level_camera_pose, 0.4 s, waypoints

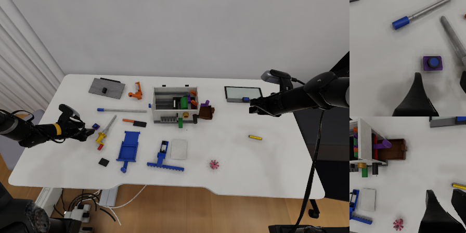R 280 481 338, -24 89 38, 97 26 1, 27. L -373 639 357, 35 77 54, 84 0 -55, 53. Camera 684, 0 84 54, 100 0 0
R570620334476589538597526501027 L407660339535577554584500445053

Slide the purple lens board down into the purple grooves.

R570620334476589538596526500026 L409667344535577554584500446052
